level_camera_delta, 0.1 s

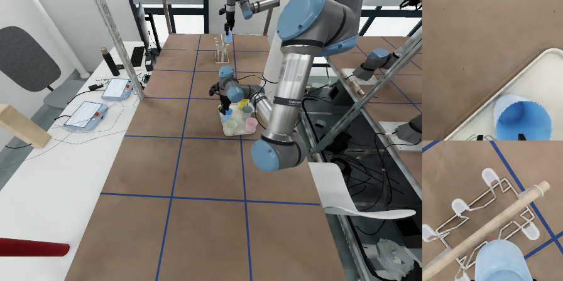R 162 685 1715, 0 100 0, 58 0 81, 62. L 92 796 803, 6 99 9, 53 -10 84, 42. Camera 914, -1 82 58, 100 1 0

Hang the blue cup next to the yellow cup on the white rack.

R500524501500500500477 L499517500500500500501
